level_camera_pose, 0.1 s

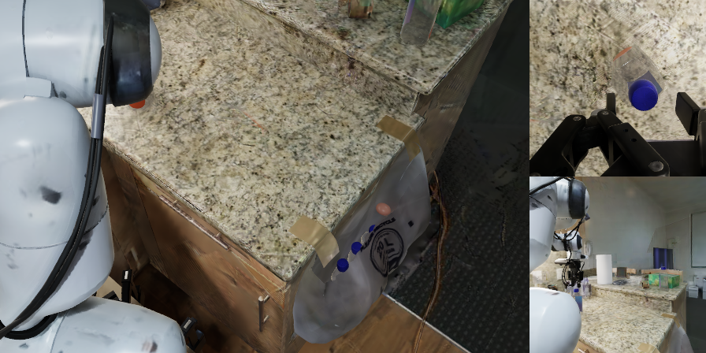R -284 679 837, 0 100 -2, -77 1 64, 60. Camera 882, 0 81 58, 100 0 0
R429670459500600498423501564060

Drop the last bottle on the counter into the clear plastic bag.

R430677460500600499423500563060
